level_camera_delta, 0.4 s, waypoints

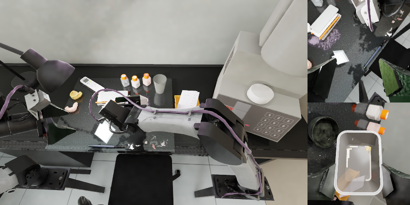R -89 545 372, -12 56 82, -2 -83 56, 74. L -324 451 242, 71 47 52, 58 0 -81, 86. Camera 645, -2 82 57, 100 3 0

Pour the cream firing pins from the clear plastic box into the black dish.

R506506500503502492489 L500500500500500500501
